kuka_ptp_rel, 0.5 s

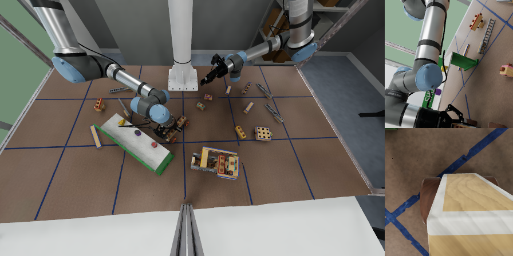R joints 40 -40 70 -81 131 98, 513 -60 72, -21 15 -96, -61 -79 1, 32. L joints -5 -94 -107 -189 -66 -300, 280 125 248, 46 -86 -24, -42 3 -91, 41. Camera 857 1 809, -41 7 -91, 6 100 5

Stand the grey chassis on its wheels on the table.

R: PTP_REL {A1 -0.07, A2 0.04, A3 -0.54, A4 0.55, A5 -0.04, A6 0.07}
R: GRIP(0.4)
L: GRIP(41.5)
